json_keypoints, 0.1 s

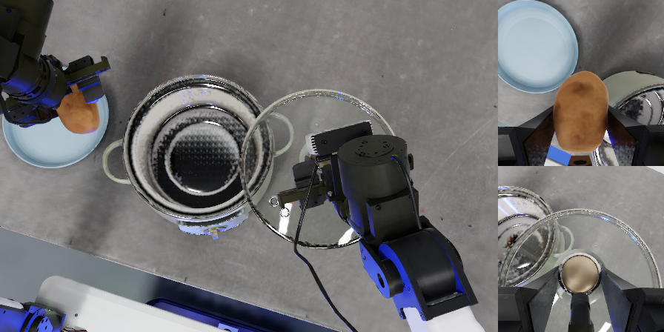R 368 -60 222, 51 32 -80, 53 -85 0, 45. L 350 311 183, 12 -4 -99, 61 -79 11, 51. Camera 208 2 799, 20 6 -98, 29 -96 0
{"right": {"points": [307.5, -98.0, 318.6, 351.0, -32.3, 222.4, 385.5, -87.9, 222.3]}, "left": {"points": [334.8, 315.5, 302.3, 371.4, 283.0, 187.1, 328.2, 338.8, 179.5]}}

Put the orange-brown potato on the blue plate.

{"right": {"points": [307.9, -68.1, 316.9, 361.2, -20.1, 220.2, 372.5, -36.6, 220.4]}, "left": {"points": [335.2, 352.7, 297.6, 359.7, 336.5, 180.4, 343.0, 360.4, 177.2]}}
